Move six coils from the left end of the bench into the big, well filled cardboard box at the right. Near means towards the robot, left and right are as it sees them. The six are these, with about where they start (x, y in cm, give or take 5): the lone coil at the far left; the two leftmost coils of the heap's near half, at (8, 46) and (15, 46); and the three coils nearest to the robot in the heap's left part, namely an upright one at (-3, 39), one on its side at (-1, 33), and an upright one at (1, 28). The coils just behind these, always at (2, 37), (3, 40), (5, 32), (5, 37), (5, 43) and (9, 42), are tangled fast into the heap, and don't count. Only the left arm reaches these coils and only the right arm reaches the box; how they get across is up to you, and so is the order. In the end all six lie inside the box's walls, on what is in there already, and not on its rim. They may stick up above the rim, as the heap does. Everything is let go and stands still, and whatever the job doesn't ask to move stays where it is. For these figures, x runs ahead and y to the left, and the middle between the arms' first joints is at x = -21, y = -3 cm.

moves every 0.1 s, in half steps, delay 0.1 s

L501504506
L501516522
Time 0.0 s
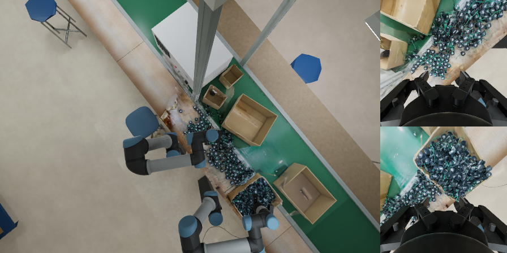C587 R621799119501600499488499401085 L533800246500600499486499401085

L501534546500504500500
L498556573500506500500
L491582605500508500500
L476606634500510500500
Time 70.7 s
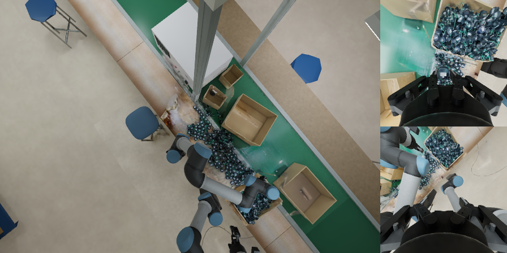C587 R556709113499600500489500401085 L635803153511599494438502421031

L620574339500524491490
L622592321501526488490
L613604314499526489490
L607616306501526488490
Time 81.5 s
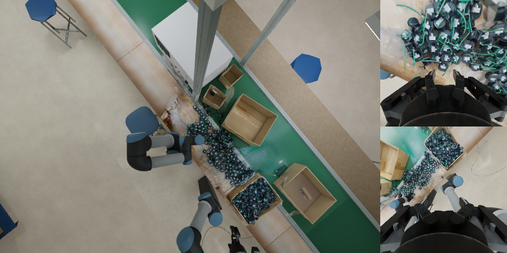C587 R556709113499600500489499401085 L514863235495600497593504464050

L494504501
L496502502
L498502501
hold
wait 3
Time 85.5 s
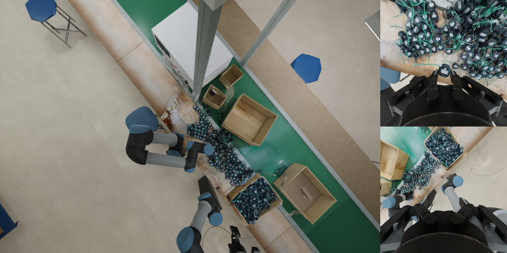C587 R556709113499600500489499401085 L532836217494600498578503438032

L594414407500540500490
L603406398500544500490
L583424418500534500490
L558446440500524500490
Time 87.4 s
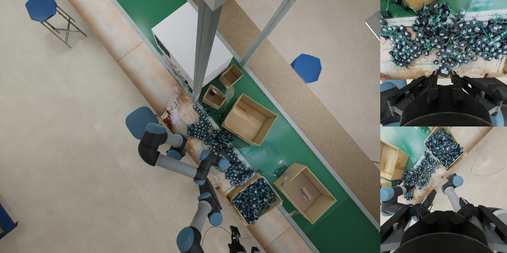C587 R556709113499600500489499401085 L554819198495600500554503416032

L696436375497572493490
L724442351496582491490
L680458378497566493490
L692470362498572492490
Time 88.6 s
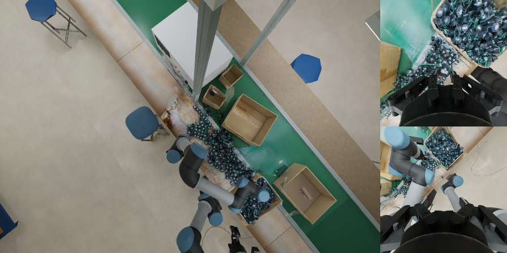C587 R556709113499600500489499401085 L619812149503600498469499405032

L638562349500566491490
L630572348500568491490
L618580354501564493490
L610586355501564493490
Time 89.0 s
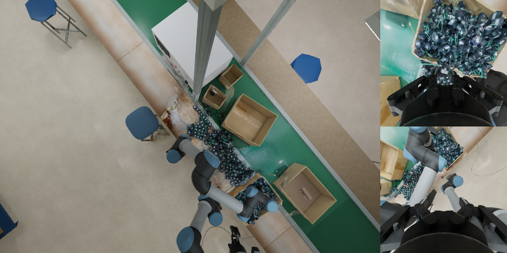C587 R556709113499600500489499401085 L637820129505600497442501419032

L599588365501560493490
L579580385501552493490
L558562414500538496490
L538542443501526497490
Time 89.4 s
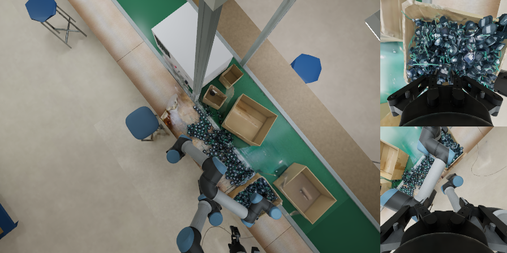C587 R556709113499600500489499401085 L648830114507600496424503435032

L523526468501514497490
L512514483499508498490
L506508493
L503504497
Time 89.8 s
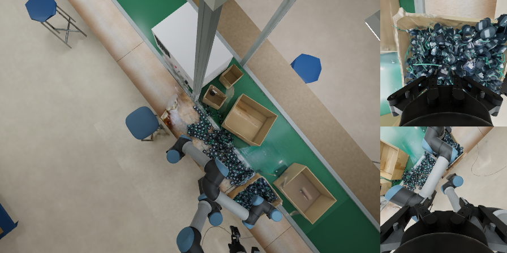C587 R556709113499600500489499401085 L651832110508600496420504440032

L501504497
hold
hold
hold
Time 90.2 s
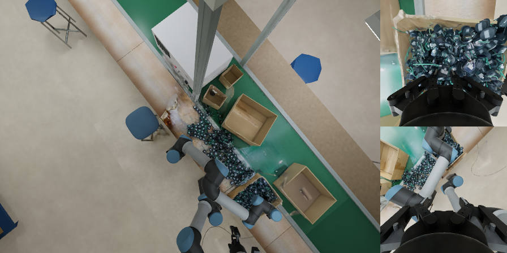C587 R556709113499600500489499401085 L651832110509600496420504440032

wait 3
L500504500
L500504500
L500506500
L500506500
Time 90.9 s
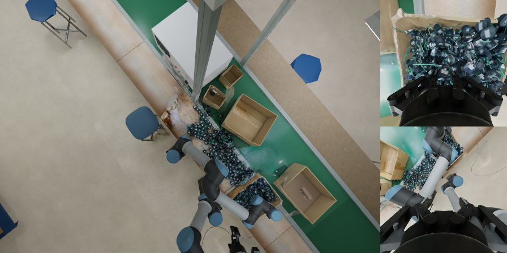C587 R556709113499600500489499401085 L651833110508600496420504440032

L500508500
L500508500
L500508500
L500508500
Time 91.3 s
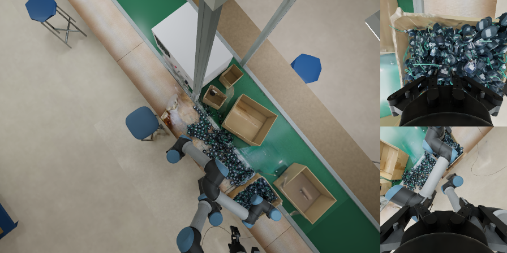C587 R556709113499600500489499401085 L651834110508600496420504440032

L502508499
L502508499
L502508499
L500508500
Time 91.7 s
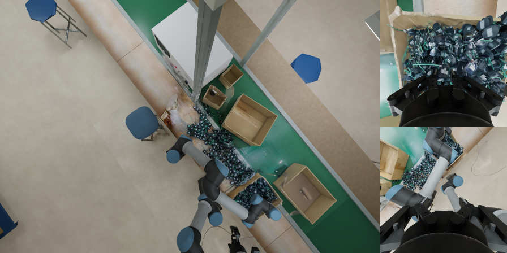C587 R556709113499600500489499401085 L651835110508600496420504440032

L500508500
L500506500
L500506500
L500506500
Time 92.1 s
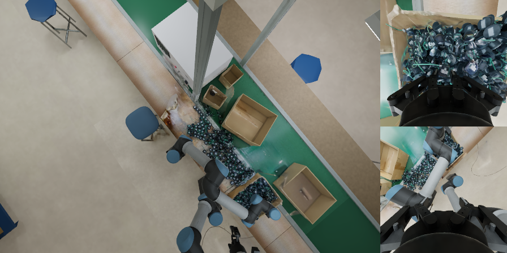C587 R556709113499600500489499401085 L651836110508600496420504440032

L500508500
L500508500
L500508500
L502508499
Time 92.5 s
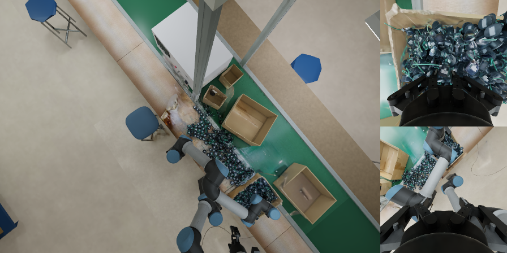C587 R556709113499600500489499401085 L651837110508600496420504440032

L502508499
L502508499
L500508500
L500506500
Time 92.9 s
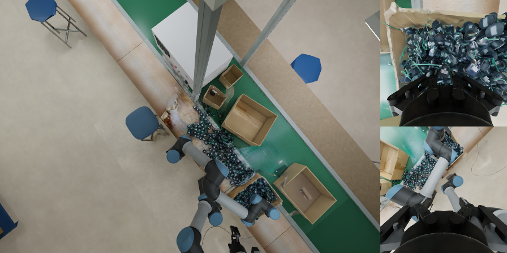C587 R556709113499600500489499401085 L651838110508600496420504440032

L500506500
L500506500
L500506500
L500506500
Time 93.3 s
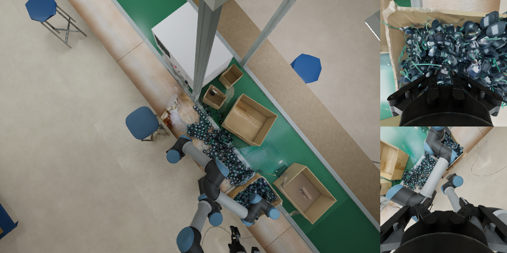C587 R556709113499600500489499401085 L651839110508600496420504440032

L500500500
hold
hold
hold
L500498500500500500514
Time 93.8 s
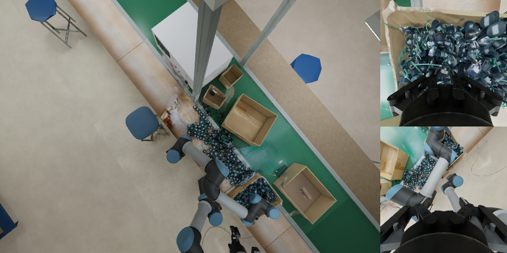C587 R556709113499600500489499401085 L651839110508600496420504440032

L500498500500500500514
L500498500500500500514
L500496500500500500514
L500458500500500500514
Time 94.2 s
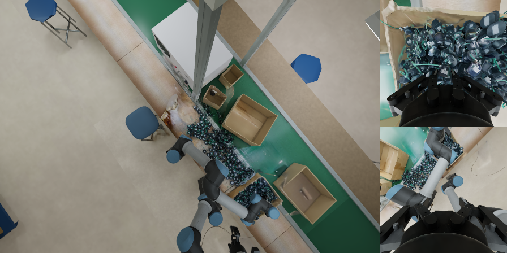C587 R556709113499600500489499401085 L651839110508600496420504440046

L502420499
L482382515500490500500
L464350532499478498500
L437342555499468498480
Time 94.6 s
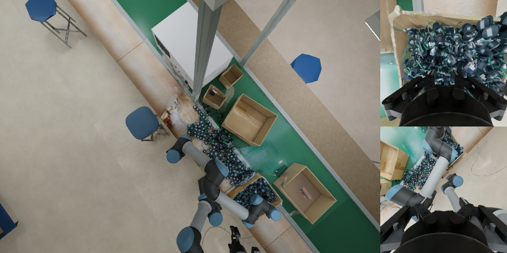C587 R556709113499600500489499401085 L650831111508600496421504438046

L444374550499472498480
L428380564499470498480
L446416549499478498490
L459442536499484498491
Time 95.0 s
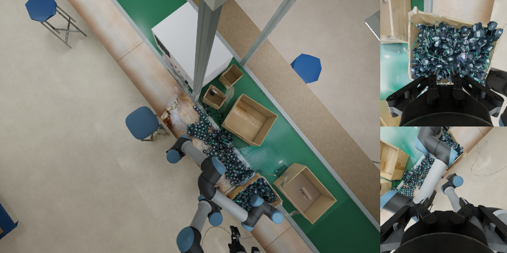C587 R556709113499600500489499401085 L642816117508600497430504429026

L476464524499490498500
L487478515
L493486510
L496490506
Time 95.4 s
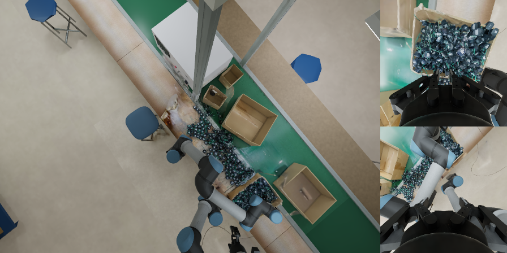C587 R556709113499600500489499401085 L640812119509600497433504426026

L498492505
L500496504
hold
hold
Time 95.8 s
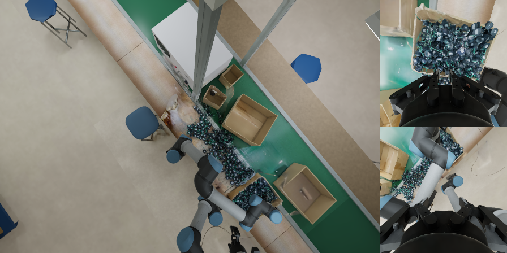C587 R556709113499600500489499401085 L639811120509600497433504426026

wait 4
L501502506
L498502529501494502500
L491502568500486504500
L483502616500474504500
L469504664499464507500
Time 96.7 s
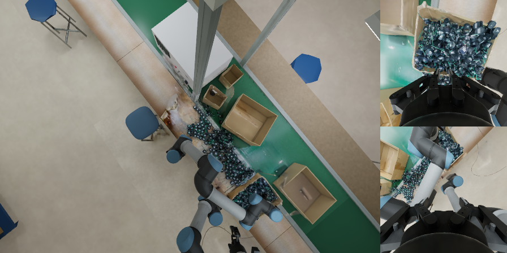C587 R556709113499600500489499401085 L639811125509600498435504424026

L452508711499452507500
L430514750498442510500
L439512702499454507500
L414518724499446507500
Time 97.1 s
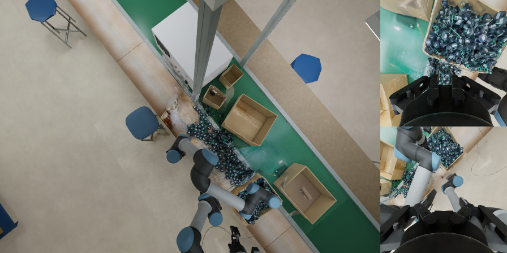C587 R556709113499600500489499401085 L633812150506600499452502413026

L385526744498440510500
L403522696499452507500
L370534725498442510500
L335546740498434510500
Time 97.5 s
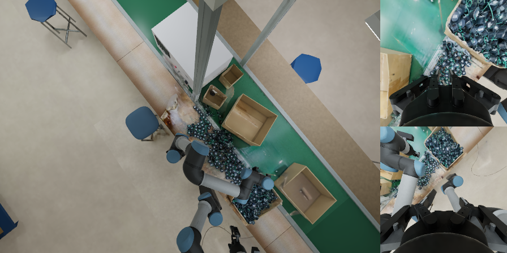C587 R556709113499600500489499401085 L622815176503600499472500404026

L359538692497446508500
L321552710498438510500
L362540651499454507500
L322556668497444508500
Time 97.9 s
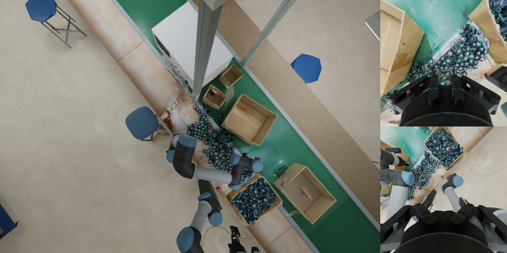C587 R556709113499600500489499401085 L603820202499600499496499400026

L279572680498434510500
L313562645497444508500
L276578649498436510500
L331560602499452507500
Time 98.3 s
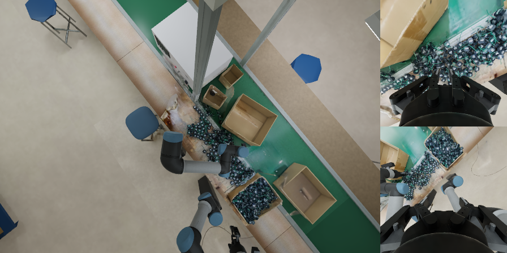C587 R556709113499600500489499401085 L581828222496600497520498402026

L295576605497444508500
L262592600498438510500
L305578578497448508500
L277592571497442508500
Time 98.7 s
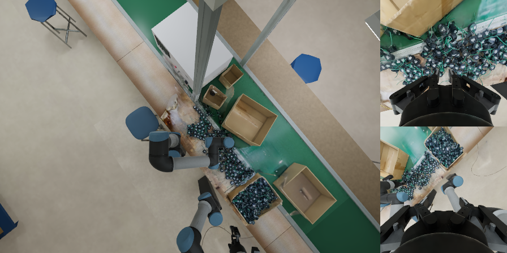C587 R556709113499600500489499401085 L556837235494600495542498409026

L267602558498440510500
L314582541497452508500
L303590531497450508500
L306592518497450508500
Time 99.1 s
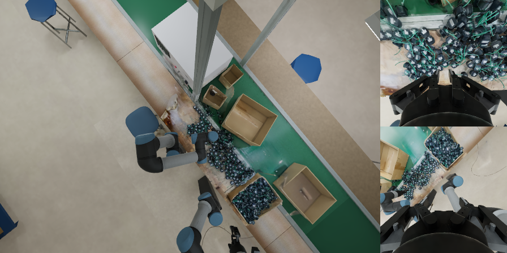C587 R556709113499600500489499401085 L531847241492599493561499421026

L306596510497450508500
L317594500497454508500
L346582496496460506500
L387562493498470505500
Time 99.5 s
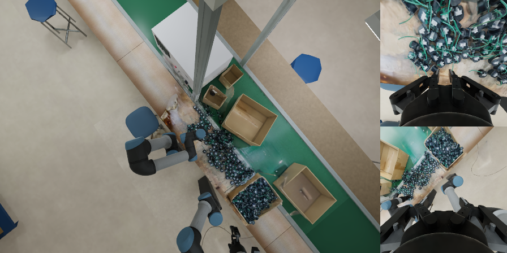C587 R556709113499600500489499401085 L508858243490599490576501435026

L426540492499480503500
L458524495499488503500
L479512497
L490506498
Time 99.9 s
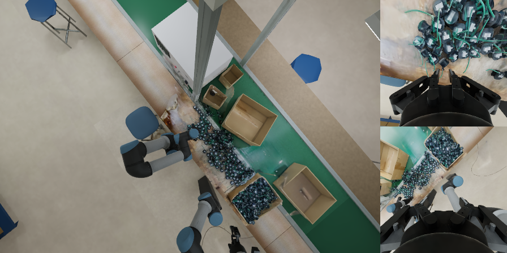C587 R556709113499600500489499401085 L500863242490599489581501441026

L495504498
L497502497
hold
hold
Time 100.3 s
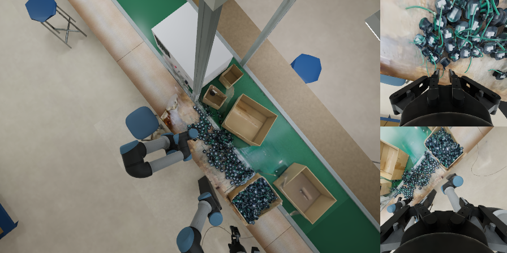C587 R556709113499600500489499401085 L499863242490599488581501442026

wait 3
L500512500
L498534496
L496544495
L497540497
L497528497
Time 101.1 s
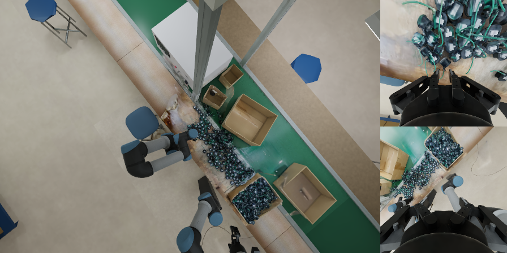C587 R556709113499600500489499401085 L499867241490599488581501442026

L499516498
L500508500
L500504500
hold
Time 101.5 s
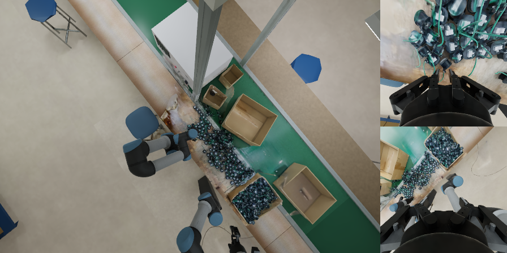C587 R556709113499600500489499401085 L499869241490599488581501442026

hold
hold
hold
L500500500500500500474
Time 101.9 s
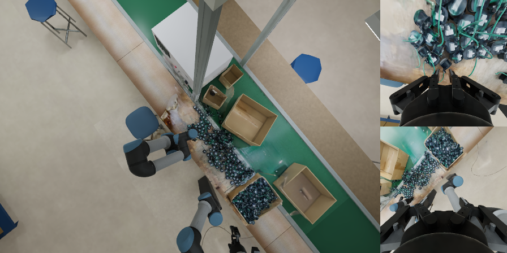C587 R556709113499600500489499401085 L499869241490599488581501442026

L500498500500500500474
L500498500500500500474
hold
L503498501500500500486
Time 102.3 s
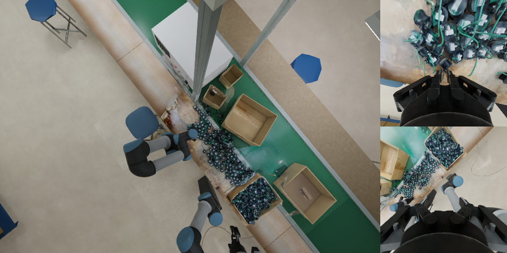C587 R556709113499600500489499401085 L499869241490599488581501442010

L503498501500500500490
L503484501502500499490
L503470501502500499490
L502438504
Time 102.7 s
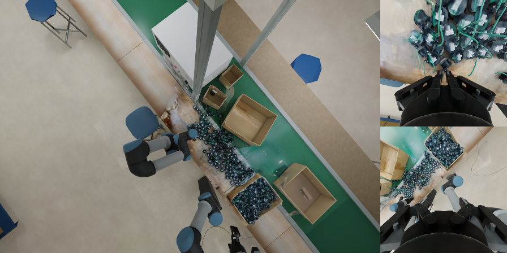C587 R556709113499600500489499401085 L499868241490599488581502442010

L502408504
L520378486500510500490
L537354470499522498490
L561350446499532498490
